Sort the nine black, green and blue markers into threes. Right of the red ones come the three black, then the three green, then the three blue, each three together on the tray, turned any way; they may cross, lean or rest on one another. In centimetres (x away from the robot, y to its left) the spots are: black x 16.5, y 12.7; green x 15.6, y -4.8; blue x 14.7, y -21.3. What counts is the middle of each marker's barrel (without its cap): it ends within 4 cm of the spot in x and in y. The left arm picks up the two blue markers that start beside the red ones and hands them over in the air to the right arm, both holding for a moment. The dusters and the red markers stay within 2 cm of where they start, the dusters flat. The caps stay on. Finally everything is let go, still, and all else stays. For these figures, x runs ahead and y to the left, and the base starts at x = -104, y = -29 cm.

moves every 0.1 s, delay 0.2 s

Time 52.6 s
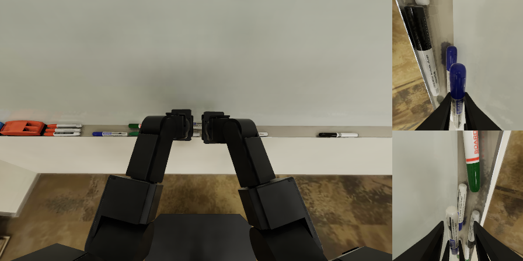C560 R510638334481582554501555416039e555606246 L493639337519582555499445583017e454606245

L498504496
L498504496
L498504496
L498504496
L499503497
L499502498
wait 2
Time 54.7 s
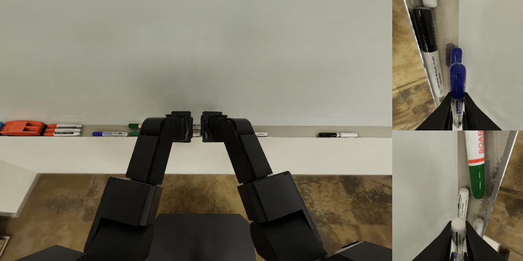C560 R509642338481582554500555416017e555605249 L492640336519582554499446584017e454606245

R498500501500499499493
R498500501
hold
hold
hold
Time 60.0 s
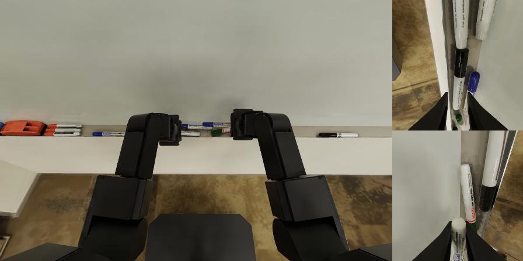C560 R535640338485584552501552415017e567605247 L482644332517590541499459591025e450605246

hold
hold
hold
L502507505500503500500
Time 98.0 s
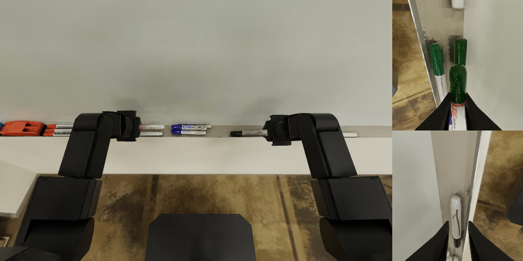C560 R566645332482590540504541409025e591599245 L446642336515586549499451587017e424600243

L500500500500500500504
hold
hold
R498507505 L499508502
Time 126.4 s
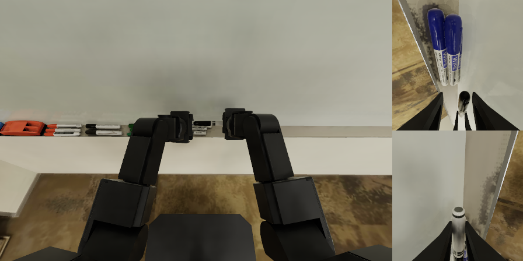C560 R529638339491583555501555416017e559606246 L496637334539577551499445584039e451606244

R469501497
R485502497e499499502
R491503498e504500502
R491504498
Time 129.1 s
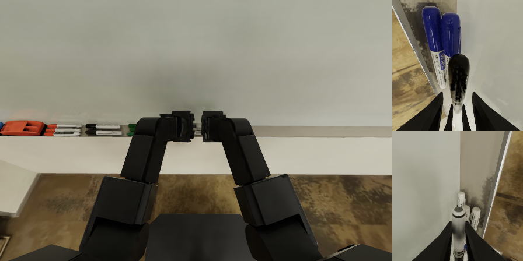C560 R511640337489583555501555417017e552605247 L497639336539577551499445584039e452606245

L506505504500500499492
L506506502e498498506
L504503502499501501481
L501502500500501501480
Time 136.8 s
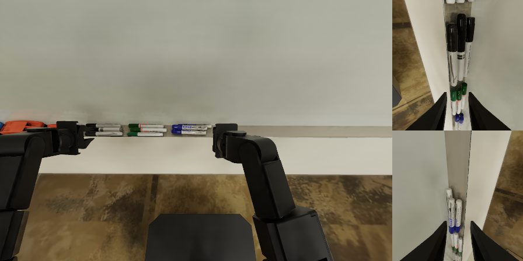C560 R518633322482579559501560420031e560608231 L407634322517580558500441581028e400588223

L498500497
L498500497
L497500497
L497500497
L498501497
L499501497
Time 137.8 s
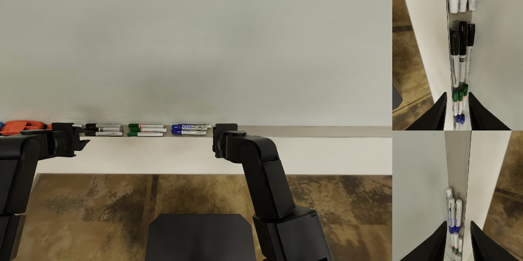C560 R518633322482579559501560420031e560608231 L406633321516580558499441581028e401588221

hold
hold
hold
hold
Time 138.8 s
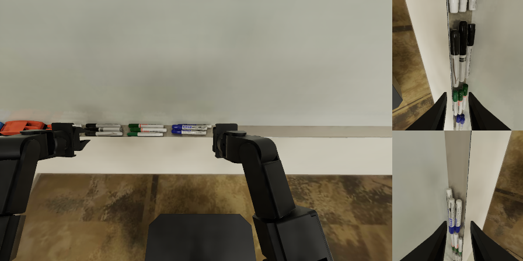C560 R518633322482579559501560420031e560608231 L406633321516580558499441581028e401588221

done
